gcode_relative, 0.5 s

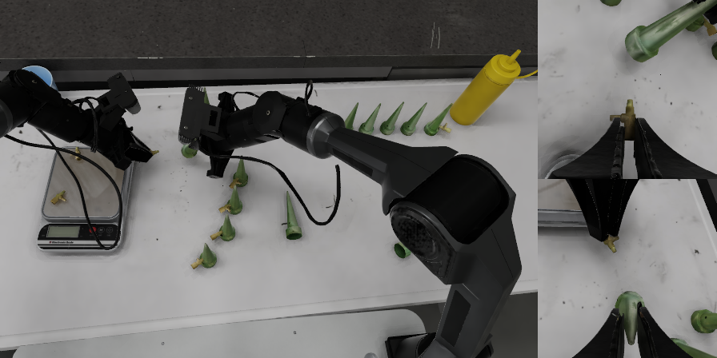R 383 49 102, 29 59 -75, 96 -17 24, 10. L 384 149 66, 3 -58 -81, -87 -41 27, 7. Camera 2 5 718, 44 -11 -89, -8 -99 9

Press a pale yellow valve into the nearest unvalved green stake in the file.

T1 G91 G1 X6.2 Y-41.8 Z-0.5 A-4.1 B10.9 C-17.6 S0.0
T2 G91 G1 X0.0 Y0.0 Z0.0 A0.0 B0.0 C0.0 S0.0
